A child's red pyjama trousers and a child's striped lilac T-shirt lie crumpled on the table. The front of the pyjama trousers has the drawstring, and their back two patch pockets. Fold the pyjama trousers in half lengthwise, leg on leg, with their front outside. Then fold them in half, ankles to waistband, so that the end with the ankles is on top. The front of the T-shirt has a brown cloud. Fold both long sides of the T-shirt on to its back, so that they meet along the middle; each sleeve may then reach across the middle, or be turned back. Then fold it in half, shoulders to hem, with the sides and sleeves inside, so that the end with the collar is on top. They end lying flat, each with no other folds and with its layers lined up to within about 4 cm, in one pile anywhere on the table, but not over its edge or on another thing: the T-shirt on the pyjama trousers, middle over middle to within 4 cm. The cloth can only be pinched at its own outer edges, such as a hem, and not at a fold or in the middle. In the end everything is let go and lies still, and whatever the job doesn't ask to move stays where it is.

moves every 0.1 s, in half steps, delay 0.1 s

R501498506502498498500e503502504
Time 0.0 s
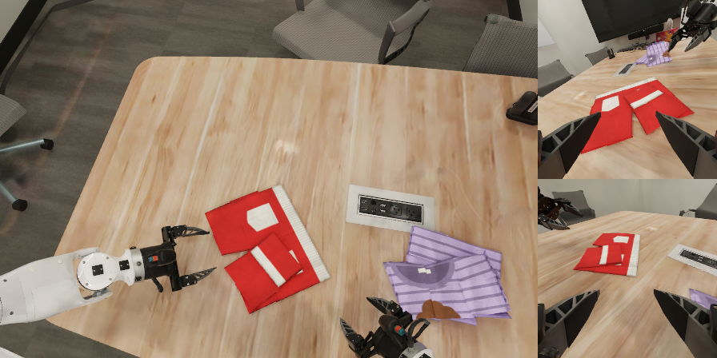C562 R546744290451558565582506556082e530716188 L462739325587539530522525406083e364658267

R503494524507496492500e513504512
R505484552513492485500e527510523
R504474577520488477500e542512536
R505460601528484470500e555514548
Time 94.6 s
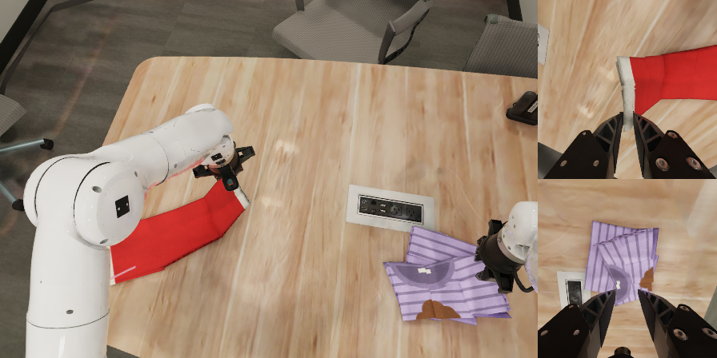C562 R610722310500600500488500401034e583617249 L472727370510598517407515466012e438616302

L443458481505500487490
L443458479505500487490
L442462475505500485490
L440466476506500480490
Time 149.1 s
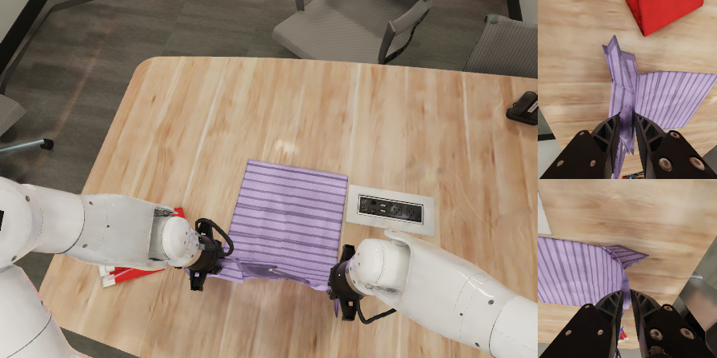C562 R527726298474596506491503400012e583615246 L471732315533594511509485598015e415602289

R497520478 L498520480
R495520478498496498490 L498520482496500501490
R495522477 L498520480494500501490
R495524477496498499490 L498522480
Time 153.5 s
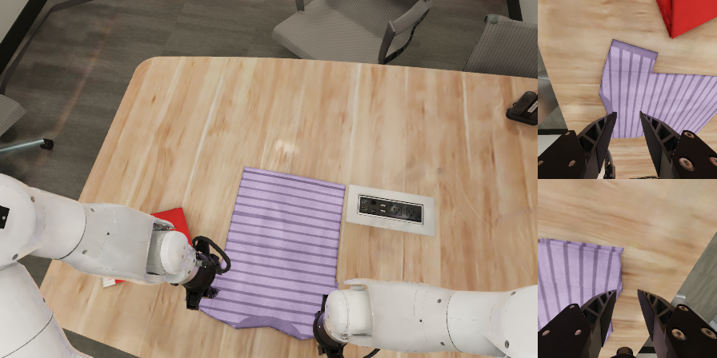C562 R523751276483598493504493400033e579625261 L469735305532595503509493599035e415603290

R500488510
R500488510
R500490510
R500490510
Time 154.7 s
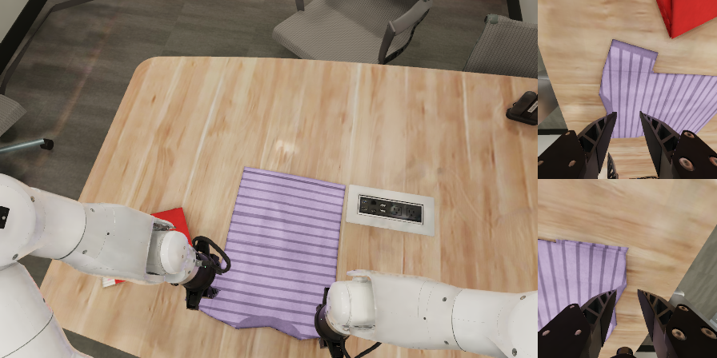C562 R524747279483598493504493400033e579622259 L469735305532595503509493599035e415603290

R502492508
R500494508
R500496508
R501498504
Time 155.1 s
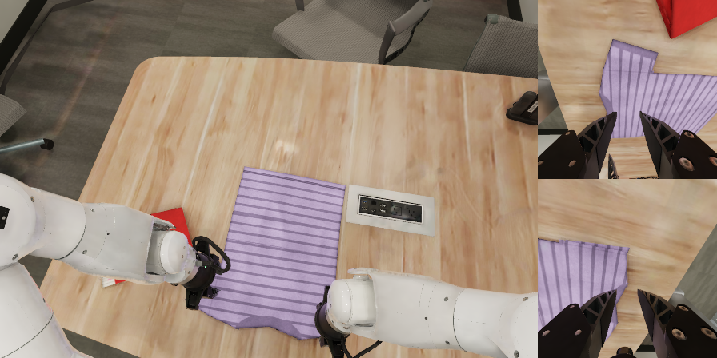C562 R524746279483598493504493400033e579622259 L469735305532595503509493599035e415603290

R501498504
R499498504
R499498504
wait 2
R511498506500502498500e499494496
R544494515499508494500e497482486
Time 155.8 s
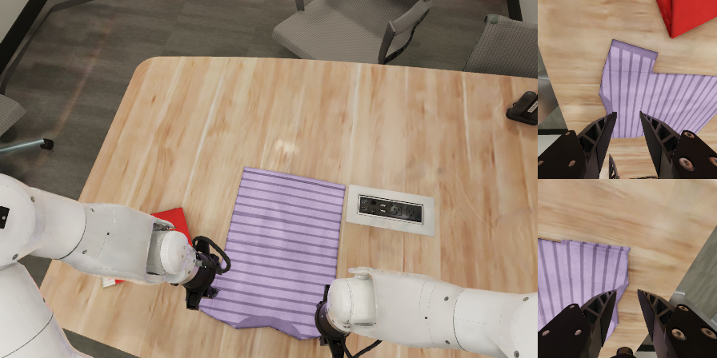C562 R524745280483598493504494400033e579621258 L469735305532595503509493599035e415603290

R587486527498516488500e498466472
R628472536499522484500e497454456
R657456538500528482500e496446442
R676438532502534481500e493444430
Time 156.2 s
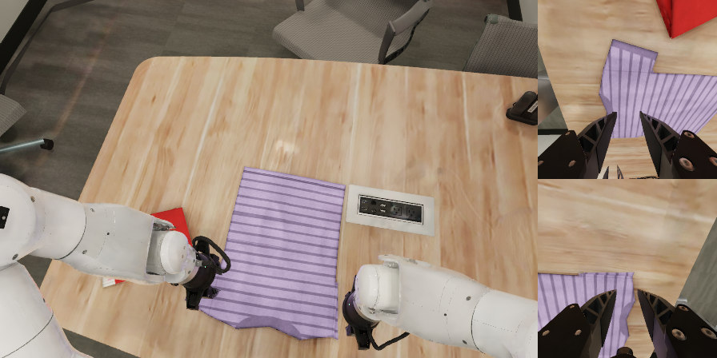C562 R544741285490599493492492401033e578614252 L469735305532595503509493599035e415603290

R684422521505538483500e493446420
R679412503505540487500e492454414
R664410484506538491500e492462414
R643414470507536494500e491472420
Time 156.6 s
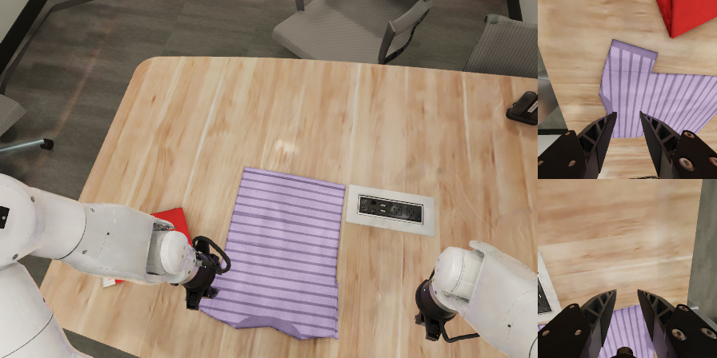C562 R579725287498600496465496406033e577604236 L469735305532595503509493599035e415603290

R615428462505530497500e491480430
R582446464506522499500e495488446
R548468476504514499500e497494466
R520488490500506500500e499500488
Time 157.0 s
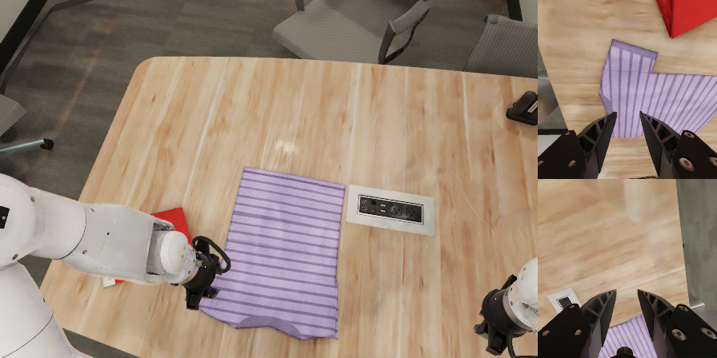C562 R600712280500600500448500414033e576600224 L469735305532595504509493599035e415603290

R504498497
hold
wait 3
L512492526
L525484552
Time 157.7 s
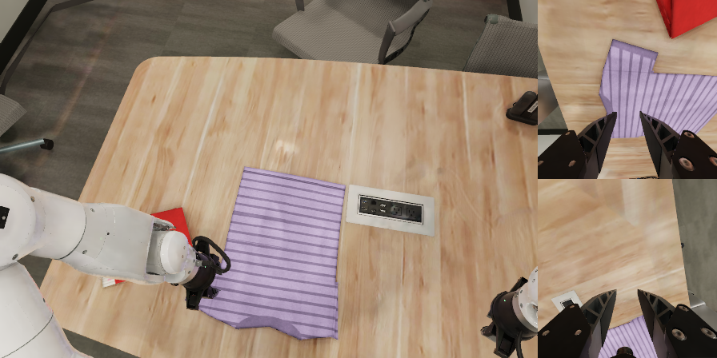C562 R602711280500600500447500415033e575600222 L469735305532595503509494599035e416603290

L539484561500496500500
L545490550498490500500
L550496532495478503500
L554500521493468504500
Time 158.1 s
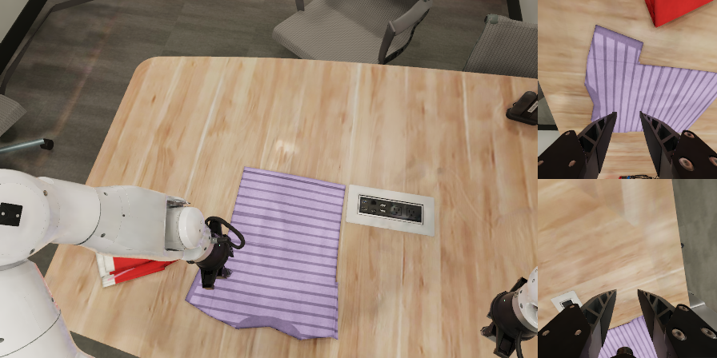C562 R602711280500600500447500415033e575600222 L477732315531595504502495600035e419604292

L560504512491466504500
L561508508491466504500
L564510505491466504500
L566510504491466504500
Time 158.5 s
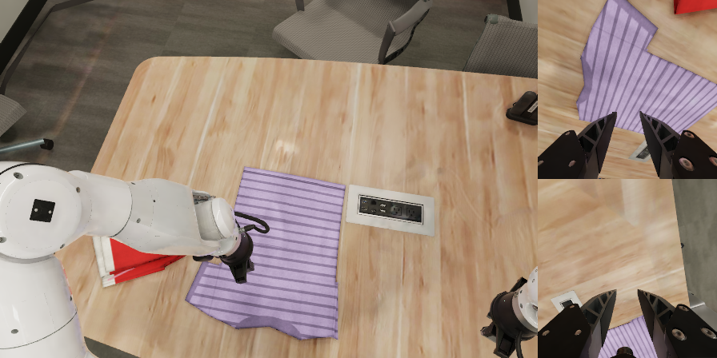C562 R602711280500600500447500415033e575600222 L488733318527596505475502597035e427607296

L569514506491466504500
L571518506491466504500
L571520506491470504500
L571522506493472504500
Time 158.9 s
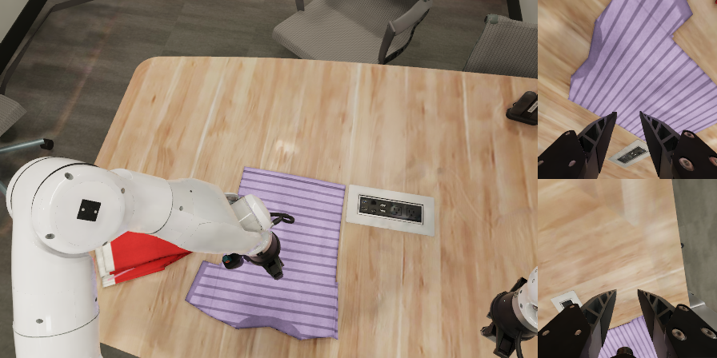C562 R602711280500600500447500415033e575600222 L501736319523597504450508586035e438612299

L562522505493468504500
L556522503491466504500
L554522503491464504500
L556522505491464504500
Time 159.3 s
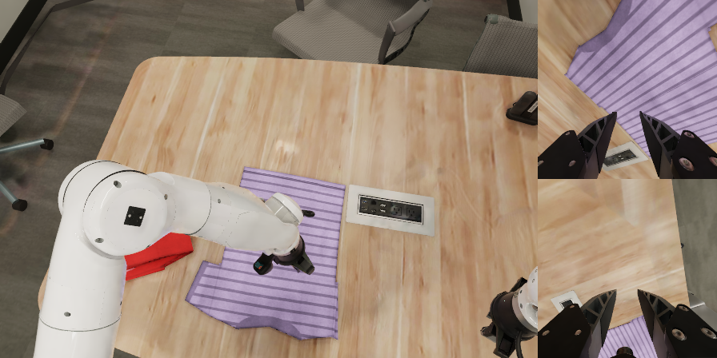C562 R602711280500600500447500415033e575600222 L513740320519598503430512570035e449619301

L558524504490464502500
L558526504490464502500
L556526505493466504500
L550522506495472503500
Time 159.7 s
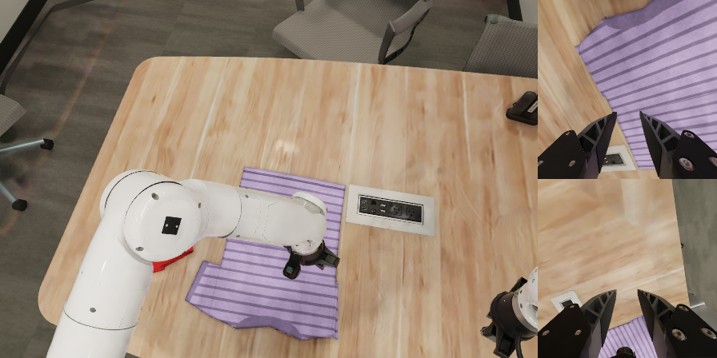C562 R602711280500600500447500415033e575600222 L524745320516599500413514548035e458627302

L542518504494478501500e520546508
L533516503496482501500e508544511
L529512502496486499500
L523510503496488499500
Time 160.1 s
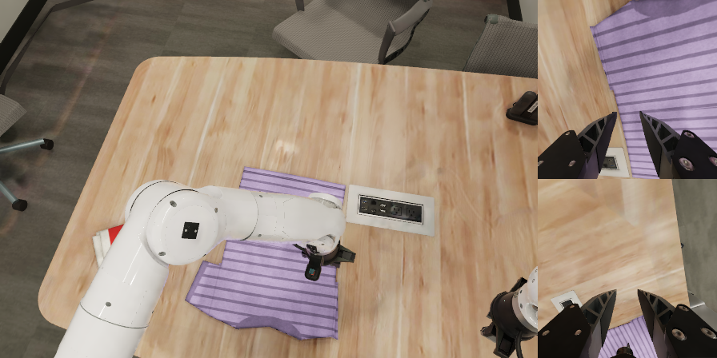C562 R602711280500600500447500415033e575600222 L531748321514599498407514533035e463635302

L518508500498490500500
L516508499498492500500
L516506499498494500500e499528506
L513506501498494500500e496530509
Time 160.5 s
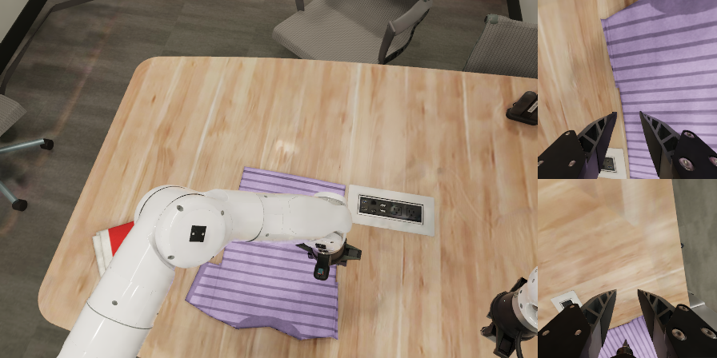C562 R602711280500600500447500415033e575600222 L534750321514599497405514527035e464639303

L515506501498492498500
L513506503500494500500
L508504500
L504502499
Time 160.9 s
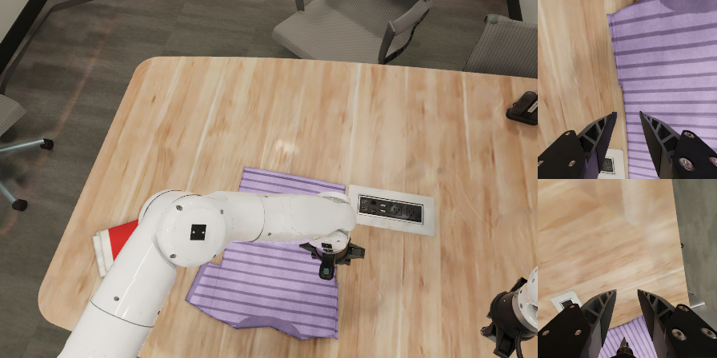C562 R602711280500600500447500415033e575600222 L536751322514599497404514523035e464643303

hold
hold
L508522498500494502500
L512538499501490504500
L509532496501494504500
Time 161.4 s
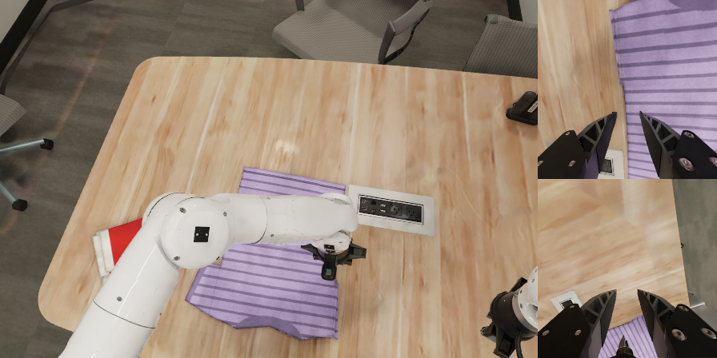C562 R602711280500600500447500415033e575600222 L537753322513599497403513520035e466645303

L508524500500496502500
L508524500500494502500e502538502
L506526499e498542502
L507520496500496500500
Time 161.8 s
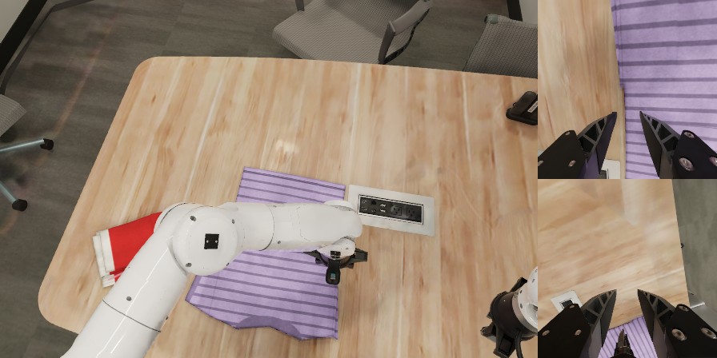C562 R602711280500600500447500415033e575600222 L539759321511599498402511517035e468651302

L504514501
L504514499
L502514500
L502514502e495526503
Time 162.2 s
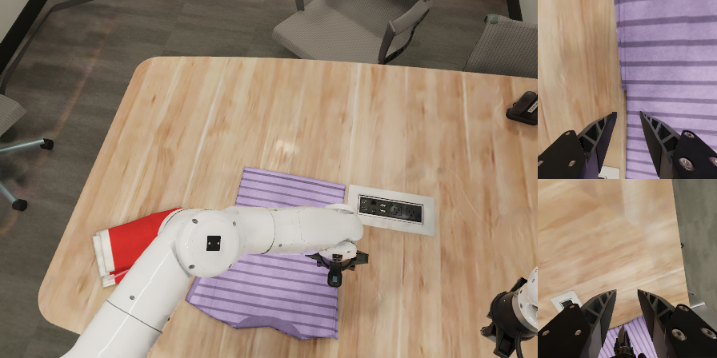C562 R602711280500600500447500415033e575600222 L539762321510599498402511515035e468655302

L502514502e493528504
L504510497
L500504502500498500465
L500502502500500500465
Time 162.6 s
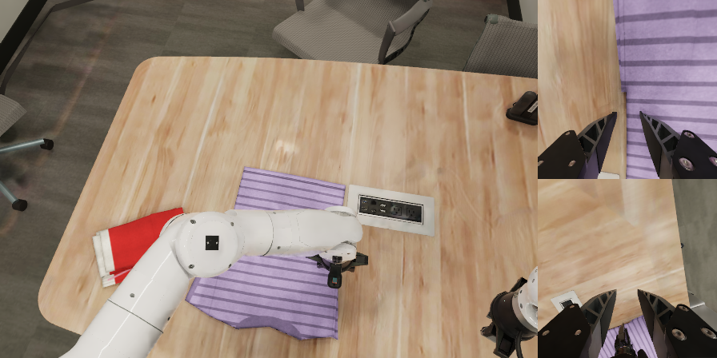C562 R602711280500600500447500415033e575600222 L540764321510599498402510515028e468658302

L500502502500500500480
L500500500500500500489
L502500500500500500489
L502500500500500500489
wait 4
L488464501497500484490
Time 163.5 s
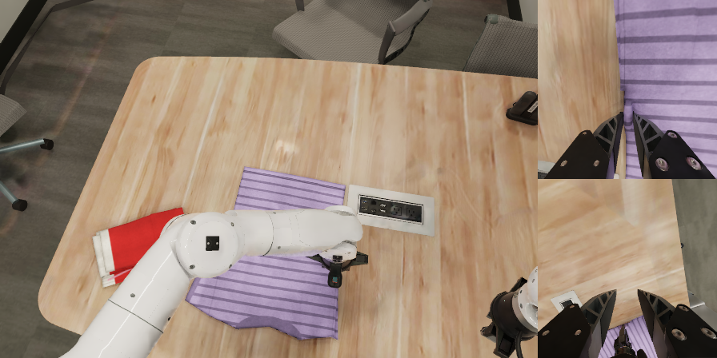C562 R602711280500600500447500415033e575600222 L540764321510599498402510515012e466658303

L474428503495500466490
L450422517495500464490
L439438511493500469490
L435456510494498471490
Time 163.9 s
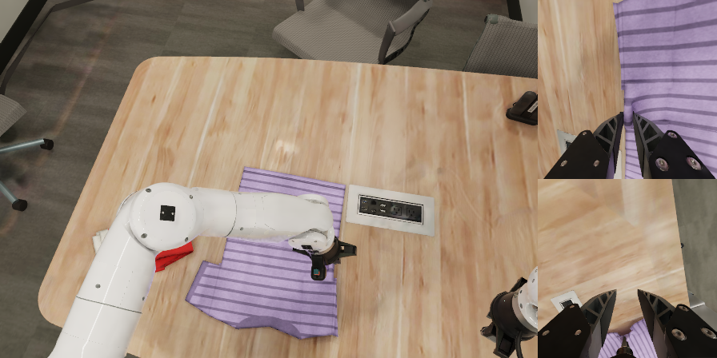C562 R602711280500600500447500415033e575600222 L534752322531595495406531515012e449648310

L431468512496498472490
L425488514497498474490
L423498514494498473490
L425514512493498475490
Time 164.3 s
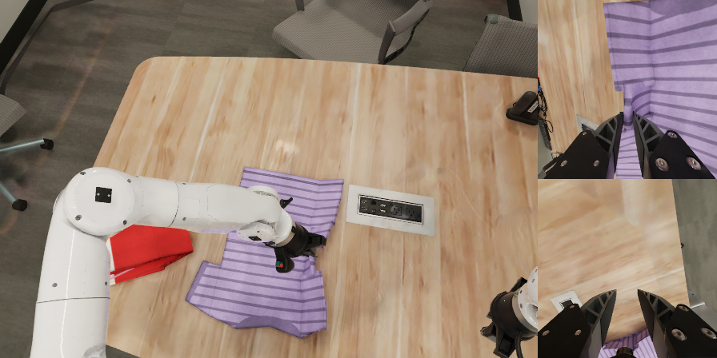C562 R602711280500600500447500415033e575600222 L522746325550586493415551514012e428645312

L427528511494498479490
L435542510496498489490
L439550511
L453558508
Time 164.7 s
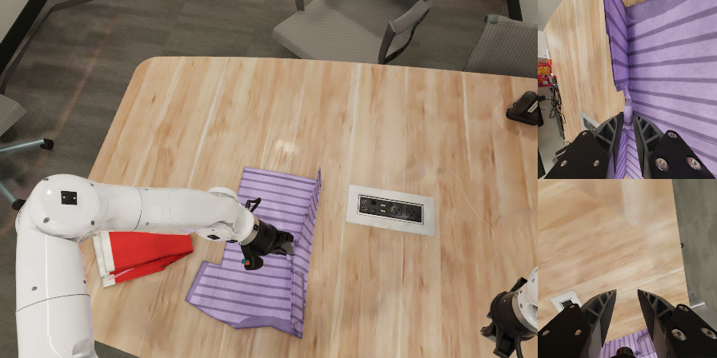C562 R602711280500600500447500415033e575600222 L509752327561579490422561513012e414650311

L463564508
L478540503500500500519
L490514502500500500519
L496504501500500500514
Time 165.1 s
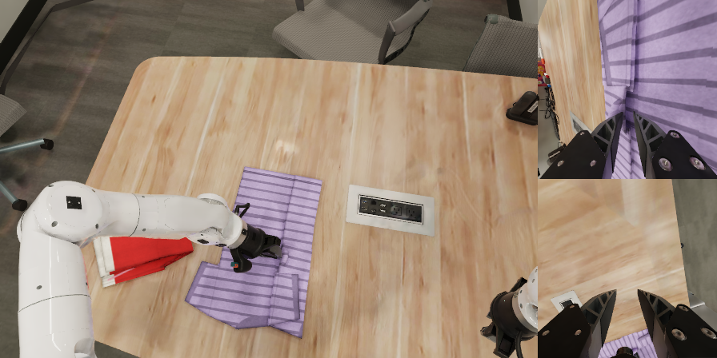C562 R602711279500600500447500415033e575600222 L503761328561579490422562512021e412655310

hold
hold
hold
hold
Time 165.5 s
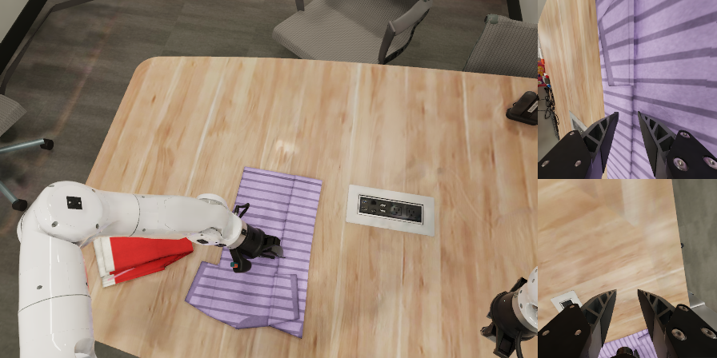C562 R602711279500600500447500415033e575600222 L503762328561579490422562512029e412654310

L476462503
L453424508
L444422514502498508500
L445444510503500514500
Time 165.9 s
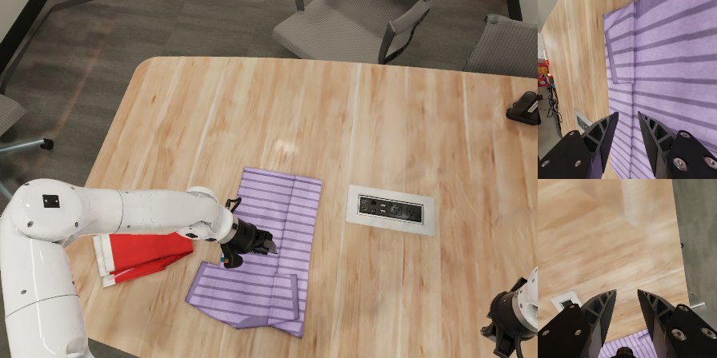C562 R602711279500600500447500415033e575600222 L496753329560580490421560512029e406648308

L444462508504502520500
L439472511505500523500e491448486
L437486511505502523505e498456488
L435500510503502524505
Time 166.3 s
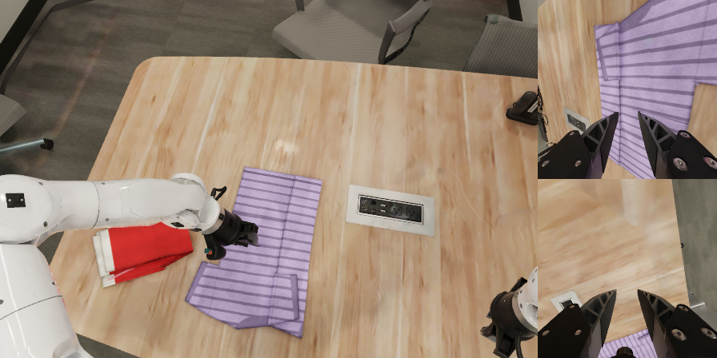C562 R602711279500600500447500415033e575600222 L484746331547588493413548514030e401638305

L440510508503502524500
L453512508505502522500
L464512503504502518500
L482506502502502510500
